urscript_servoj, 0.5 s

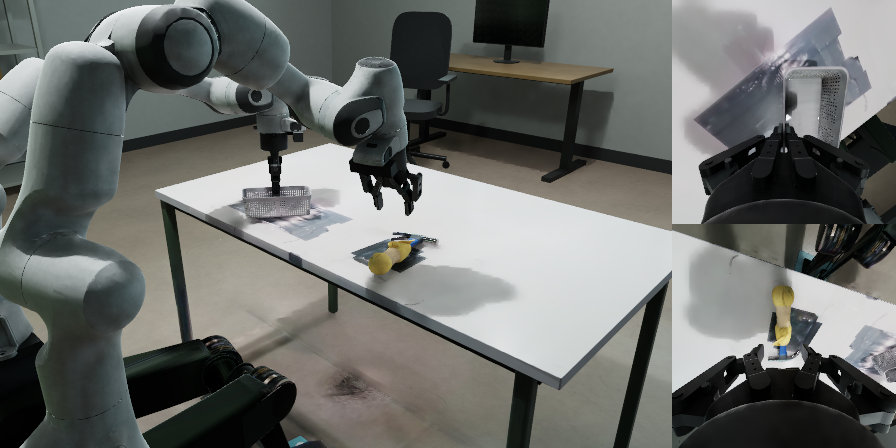R joints 13 19 -14 -106 14 141 111, 696 -242 148, 28 7 -96, -26 97 0, 60. L joints 6 49 -11 -63 1 106 -8, 739 213 67, -11 -12 -99, -62 -77 16, 4. Camera -228 -992 608, 65 65 -39, 71 -71 -1
servoj([0.2276, 0.3347, -0.2528, -1.8562, 0.2480, 2.4540, 1.9288]) # right
rq_move(76) # right
servoj([0.1034, 0.8541, -0.1894, -1.1076, 0.0204, 1.8509, -0.1454]) # left
rq_move(243) # left

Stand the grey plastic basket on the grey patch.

servoj([0.1003, 0.8618, -0.1798, -1.1220, 0.0430, 1.8919, -0.1245]) # left
rq_move(255) # left
